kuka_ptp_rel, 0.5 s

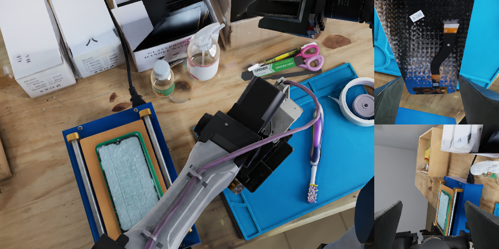R joints -29 101 91 -41 -72 20, 403 -262 286, 63 74 -25, 10 -40 -91, 84. L joints -57 128 107 -51 8 9, 247 -179 57, 5 -33 -94, -92 -37 8, 72. Camera 94 -15 952, 27 -11 -96, -38 -93 0

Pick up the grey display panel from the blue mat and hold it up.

R: GRIP(84.4)
L: PTP_REL {A1 4.81, A2 -13.43, A3 -16.54, A4 15.03, A5 7.73, A6 -11.97}
L: GRIP(60.8)
